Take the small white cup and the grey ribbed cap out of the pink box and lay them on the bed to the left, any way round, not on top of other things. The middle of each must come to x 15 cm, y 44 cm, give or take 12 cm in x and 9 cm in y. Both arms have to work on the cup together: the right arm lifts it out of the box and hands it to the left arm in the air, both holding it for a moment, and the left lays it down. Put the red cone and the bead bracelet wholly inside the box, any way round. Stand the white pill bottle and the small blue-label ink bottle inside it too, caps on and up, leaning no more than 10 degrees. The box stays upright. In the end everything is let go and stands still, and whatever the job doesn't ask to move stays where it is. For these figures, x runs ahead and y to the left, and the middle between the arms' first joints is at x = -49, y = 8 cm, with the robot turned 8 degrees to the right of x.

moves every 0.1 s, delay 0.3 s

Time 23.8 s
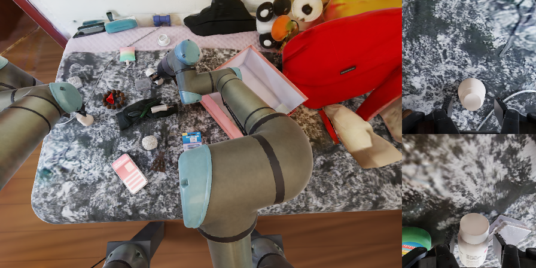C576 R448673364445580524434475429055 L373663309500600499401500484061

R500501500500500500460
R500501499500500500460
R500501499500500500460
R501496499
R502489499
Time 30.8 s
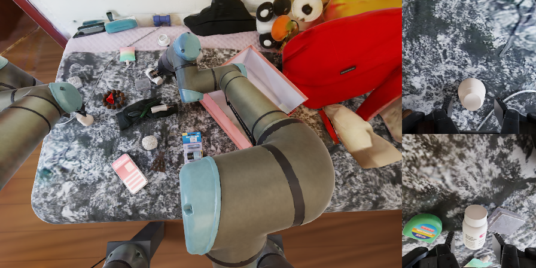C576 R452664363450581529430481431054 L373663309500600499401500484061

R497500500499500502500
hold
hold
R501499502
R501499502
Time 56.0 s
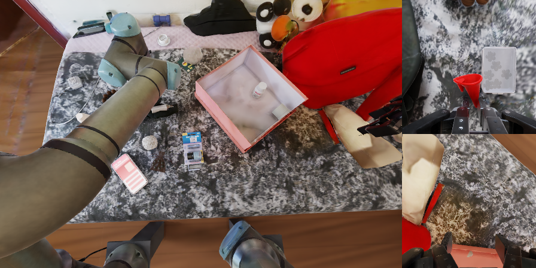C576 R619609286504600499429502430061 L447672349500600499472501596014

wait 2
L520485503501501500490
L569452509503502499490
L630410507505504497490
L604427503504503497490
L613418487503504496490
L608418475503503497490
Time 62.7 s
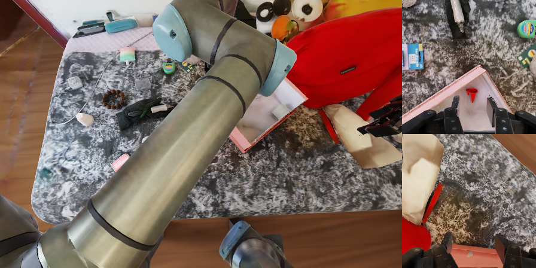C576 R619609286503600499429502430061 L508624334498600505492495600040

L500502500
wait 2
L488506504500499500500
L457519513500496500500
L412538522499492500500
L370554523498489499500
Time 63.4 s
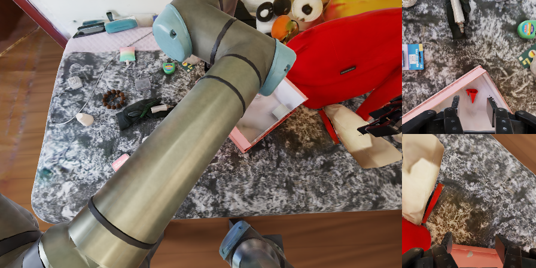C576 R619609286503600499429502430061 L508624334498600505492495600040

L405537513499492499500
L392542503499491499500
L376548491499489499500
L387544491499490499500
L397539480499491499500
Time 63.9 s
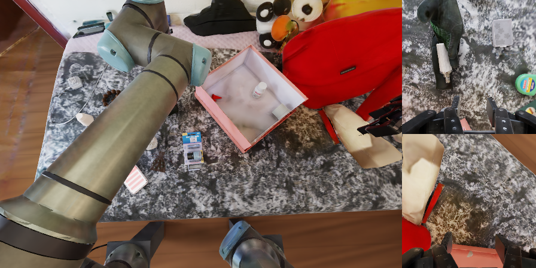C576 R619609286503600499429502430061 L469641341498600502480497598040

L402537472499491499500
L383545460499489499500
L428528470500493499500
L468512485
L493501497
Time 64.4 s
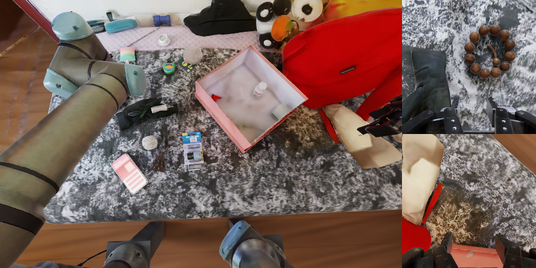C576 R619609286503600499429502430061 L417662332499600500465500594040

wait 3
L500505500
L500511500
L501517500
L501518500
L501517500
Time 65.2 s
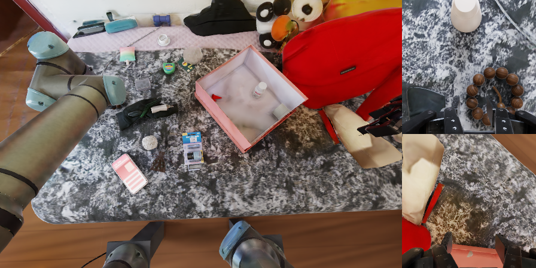C576 R619609286503600499429502430061 L404667326500600500461500592040

L500516500
L500514500
L500512500
L500510499
L500508499499499500460
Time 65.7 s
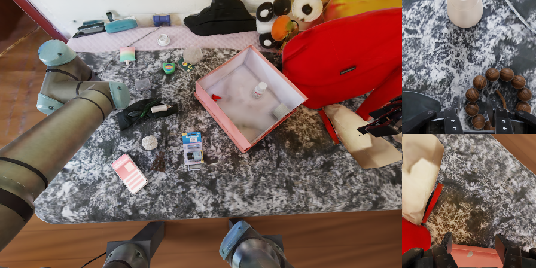C576 R619609286503600499429502430061 L404674326500600500461500592040

L500506499499499500460
L500503500500499500461
L500502500500500500476
L500502499500500500480
L500501499499500500481
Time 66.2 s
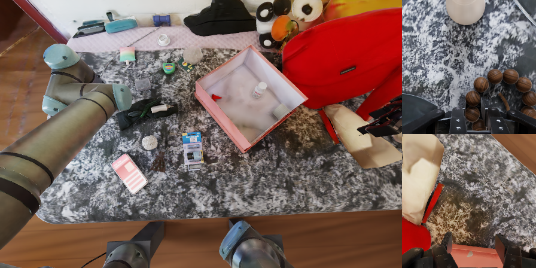C576 R619609286503600499429502430061 L404677326500600500460500592022

L500495499500500500481
L500489499
L500484500
L500482501
L500481502
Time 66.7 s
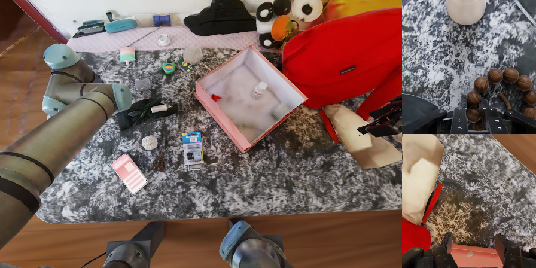C576 R619609286503600499429502430061 L404677326500600500460500592020

L500487501
L500493501
L500498501
L500498501
L500498501
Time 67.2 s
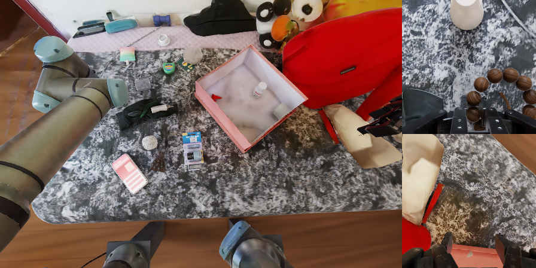C576 R619609286503600499429502430061 L404671326500600500460500592020

L500498501
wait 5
L512494506500503500490
L546480520500509500490
L593459534500518500490
L637440539500526500490
L600456524500519500490
L613450513501521500490
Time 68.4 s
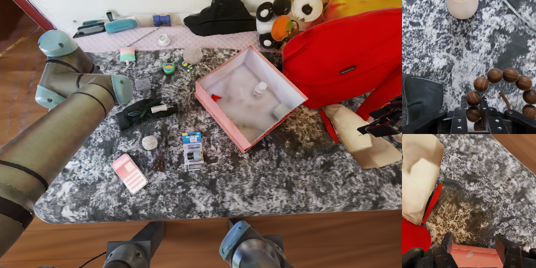C576 R619609286503600499429502430061 L409668328500600500464500593020

L627443499501523501490
L615448500501521500490
L599454488500518501490
L585460482500516500490
L590458479500516500490
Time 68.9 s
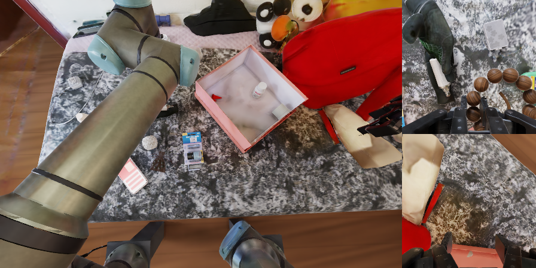C576 R619609286504600499429502430061 L470641340500600501502499600020

L538482488500507500490
L509495496
hold
hold
hold
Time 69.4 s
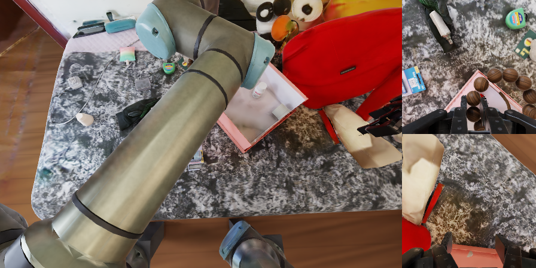C576 R619609286503600499429502430061 L501626334500600502521498598020

hold
L534528495499505500490
L594579479498513501490
L588574480498512501490
L578571474498511501490
L530529488499505500490
L524523489499504500490
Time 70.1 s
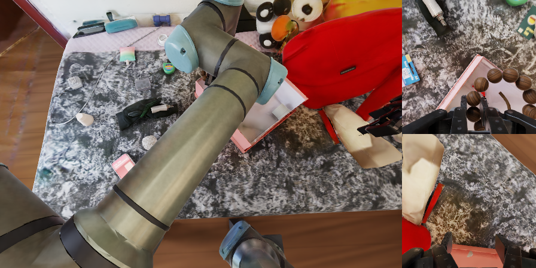C576 R619609286503600499429502430061 L519640331500600501530499595020

hold
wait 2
L524522483500508500490
L567559448500523500490
L584575430500529500490
L554550451500519500490
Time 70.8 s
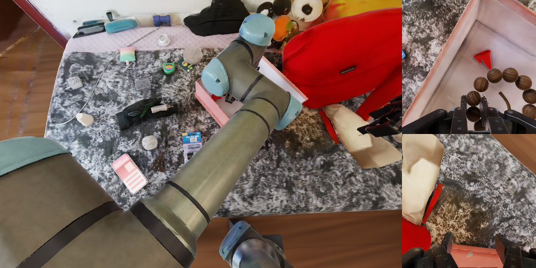C576 R619609286503600499429502430061 L533653326500600500537500593020

L516517484500506500490
hold
hold
hold
L500506500
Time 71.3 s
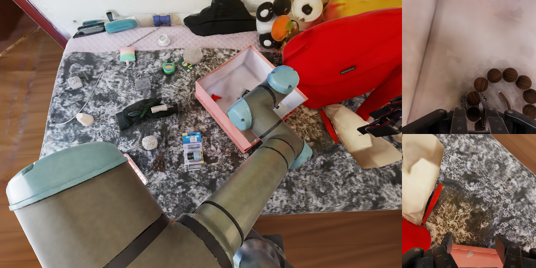C576 R619609286503600499429502430061 L555672308500600500560500580020

L500509500
L500509500
L500507500
L500506500
L500505500500500500518
L500504500500500500518
L500502500500500500518
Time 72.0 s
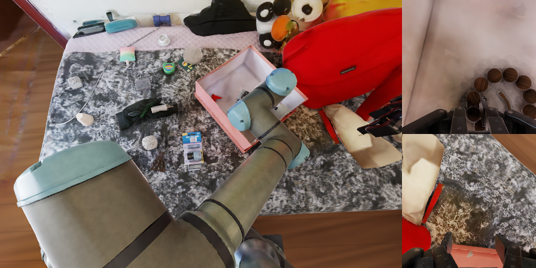C576 R619609286503600499429502430061 L555675308500600500560500580020

L500502500500500500510
L500495500
L500489500
L499483499500500500540
L501481500500500500540
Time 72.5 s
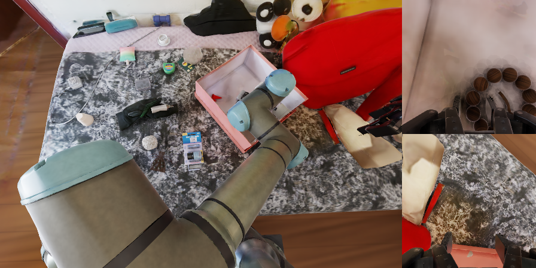C576 R619609286503600499429502430061 L555676308500600500560500580038

L501481500500500500540
L501487501500500500529
L501492501501500499517
L501497501501500500505
L501498500
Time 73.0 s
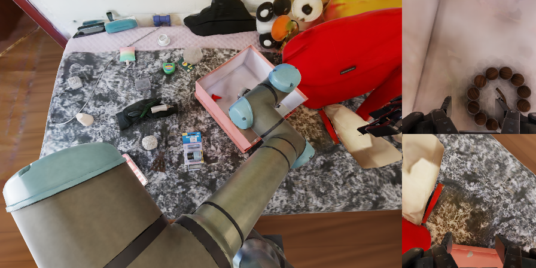C576 R619609286503600499429502430061 L555670308499600499560501580068

hold
hold
hold
hold
L517498503499503492500
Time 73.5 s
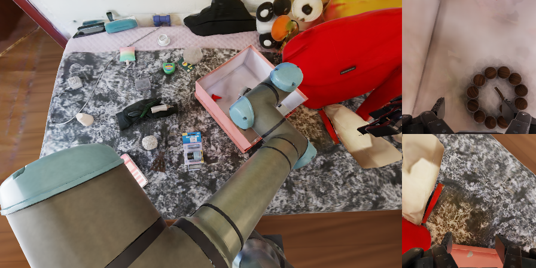C576 R619609286503600499429502430061 L555669308499600500560500580079

L547492508499510479500
L558489510499513474500
L537493507500509483500
L511499503500502495500
L499502501
L499502500
hold
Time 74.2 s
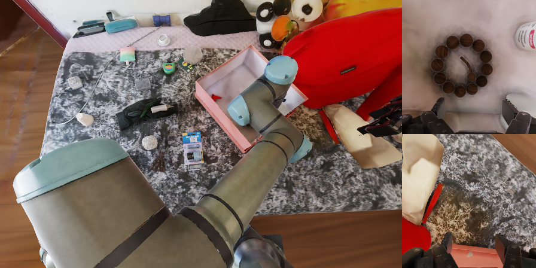C576 R619609286503600499429502430061 L571665311524597498567485573079

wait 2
L512499506499503496500
L538494519499508487500
L560487531500513479500
L554487529501512480500
L528493515500506489500
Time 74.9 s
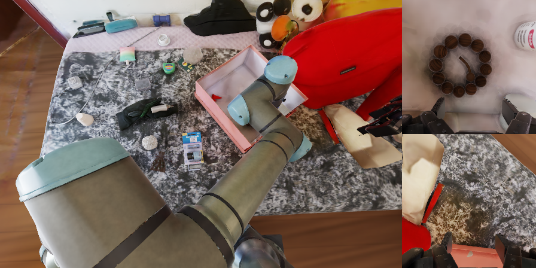C576 R619609286504600499429502430061 L573665312527596498568483572079

L507498504500502497500
hold
hold
hold
hold
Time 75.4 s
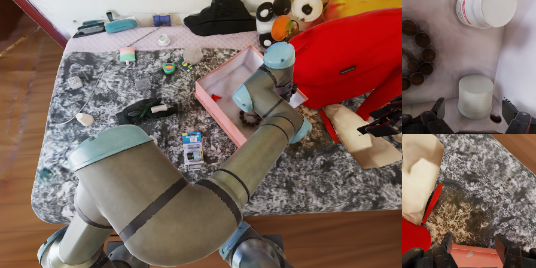C576 R619609286504600499429502430061 L588662320544589494571469563079

L503504501500500500492
L506510501501500500492
L508515501502500500492
L508516500
L507517500502501500500
L507516500
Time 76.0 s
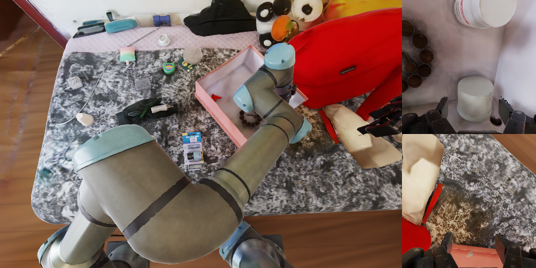C576 R619609286504600499429502430061 L590664321544589494571469563071

L508514501502501499500
L507513500
L505510500502500500500
L503509499
L503507500
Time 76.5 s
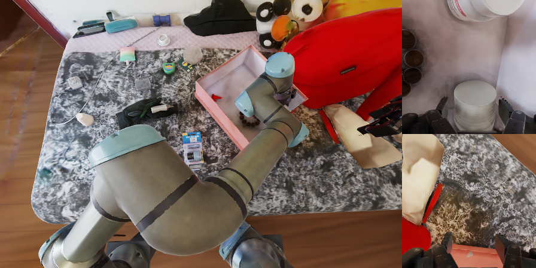C576 R619609286504600499429502430061 L593670321545589496572467561071

L503507500500500500460
L502504500500500500460
L501502500500500500460
L500502500500500500460
L500502500500500500460
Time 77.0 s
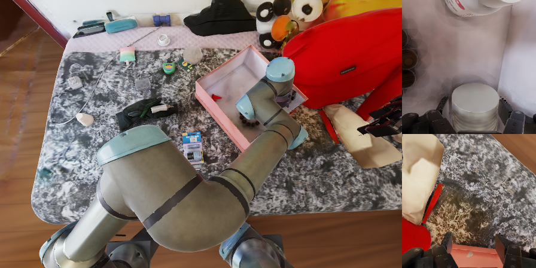C576 R619609286504600499429502430061 L594673321544590498572466561064

L500502500500500500460
L499496500
L498490500
L497484500
L497480501
L497480501
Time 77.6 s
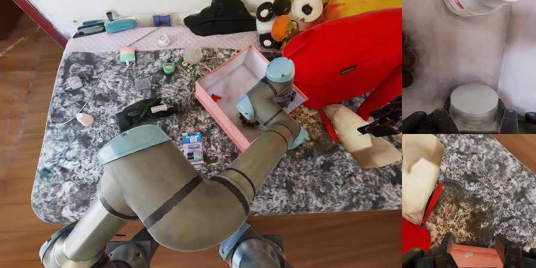C576 R619609286503600499429502430061 L594673321544590498572466561058

L498486501
L499492501
L500497501
L500497501
L500497500
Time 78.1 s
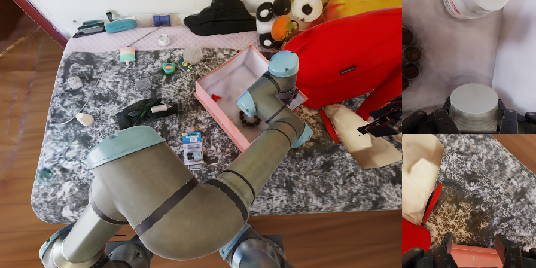C576 R619609286503600499429502430061 L593667321544590498572466561058

L500498500
hold
hold
hold
L486494507499499500490
L446476525498494501490
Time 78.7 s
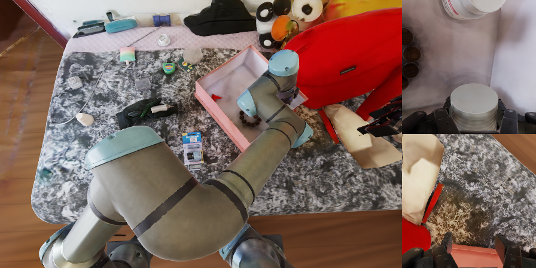C576 R619609286503600499429502430061 L593666321545589498572466561058

L391453544497487503490
L410460534498489503490
L386453531497487503490
L356447523496484503490
L370453519496486503490
L373455503496486503490
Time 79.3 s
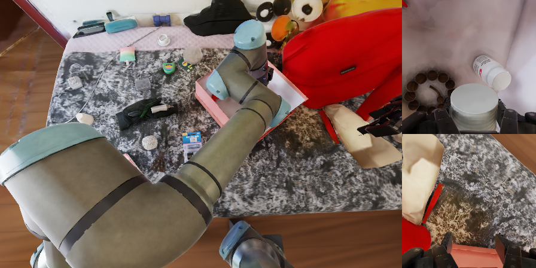C576 R619609286503600499429502430061 L563653332542591500564470570058

L375460490496486502490
L388464490497487502490
L420474485498490501490
L450486487498494501490
L456488489498494501490
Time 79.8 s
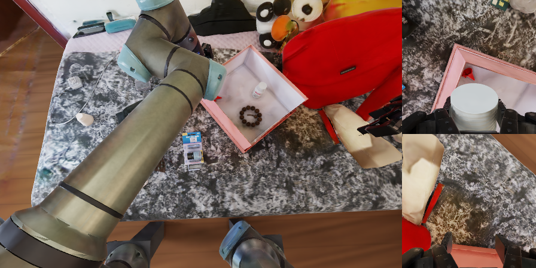C576 R619609286503600499429502430061 L502632335538592504547477585058

L490497497
hold
hold
hold
hold
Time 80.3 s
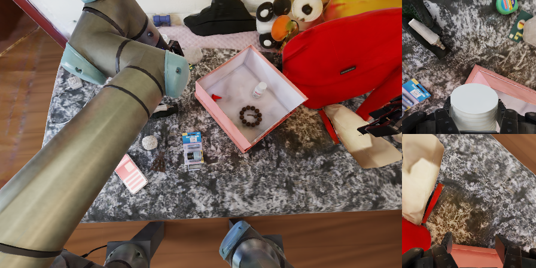C576 R619609286503600499429502430061 L484626331537593505540479589058

L487507502499497500490
L450525505497489501490
L400549505494478501490
L358569497491468502490
L399549494494477501490
L392552480493474501490
L383556465493471500490
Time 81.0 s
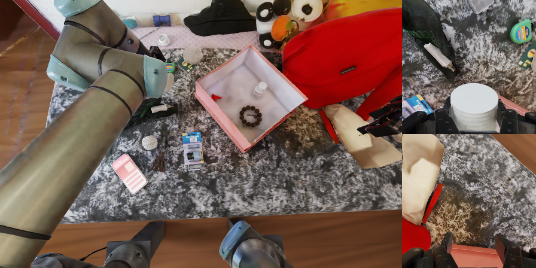C576 R619609286503600499429502430061 L462637332535594507525484596058

L395550467493474500490
L413543462494477500490
L427537460494480500490
L425538457494479500490
L468517479497491499490
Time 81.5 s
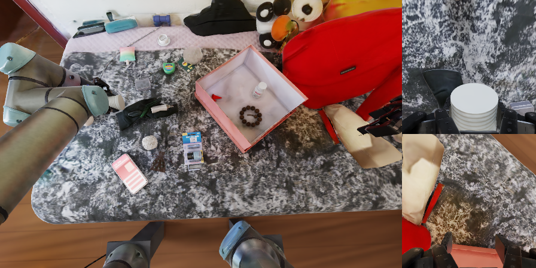C576 R619609286503600499429502430061 L413660321531595510484495599058

L492505494
L499501499
hold
hold
hold
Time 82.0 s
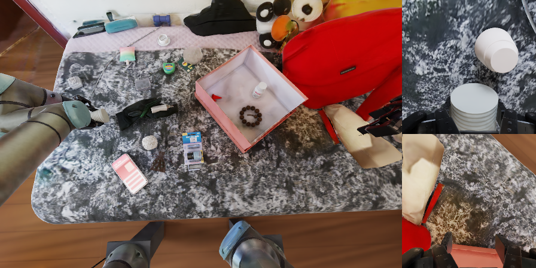C576 R619609286503600499429502430061 L394670309529595510465501594058

L500505500
L500510500
L500511500
L500508499
L500504500500500500519
L500503500500500500519
L500502500500500500519
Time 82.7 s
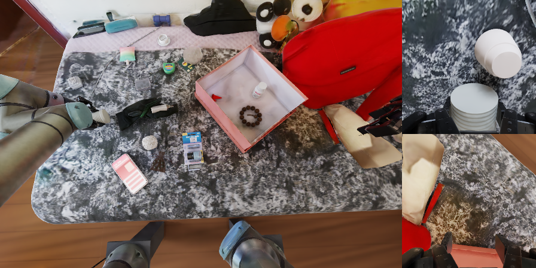C576 R619609286503600499429502430061 L393673309529595510465501594058

L500501500501500500513
hold
hold
L500494500
L500488500
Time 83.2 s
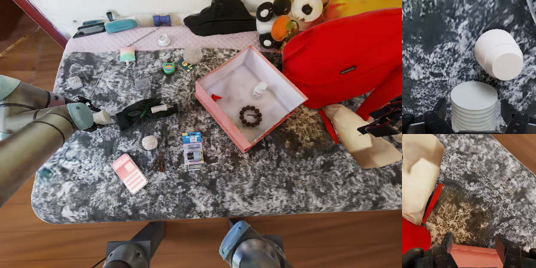C576 R619609286503600499429502430061 L393674309529595511465500594076

L500482500
L500482500
L500482500
L500482501
L500482501
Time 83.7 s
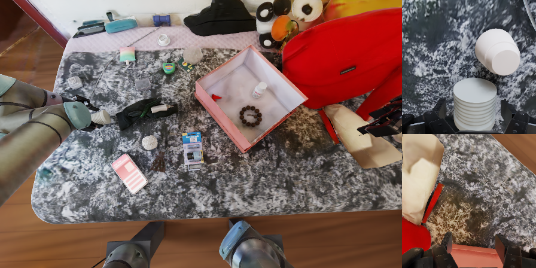C576 R619609286503600499429502430061 L393670309529595511465500594076

L500488501
L500494501
hold
hold
hold
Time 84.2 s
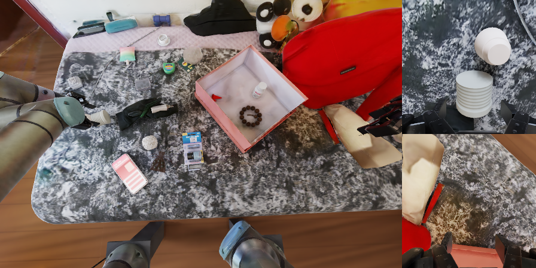C576 R619609286503600499429502430061 L393664309529595511465500594076

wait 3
L516496500501501499500
L556487498505503493500
L607475489509506486500
L642465473512508479500
L598474477508506485500
L591474465506507484500
L581475460504508485500
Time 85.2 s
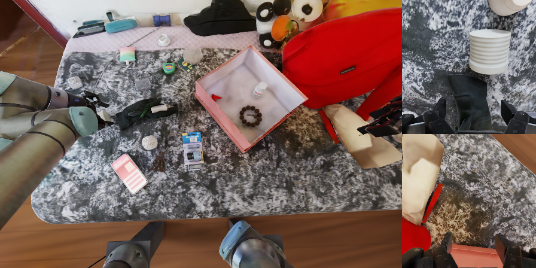C576 R619609286503600499429502430061 L417658308540590516469496595076

L583475454504509485500
L537487477501504493500
L509497493
hold
hold
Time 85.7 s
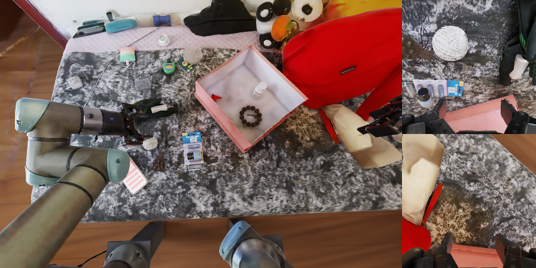C576 R619609286503600499429502430061 L458646292562576518479493598076

hold
L506504498
L520511493500502499500
L539521485499503498500
L554529474498504497500
L562531465497504496500
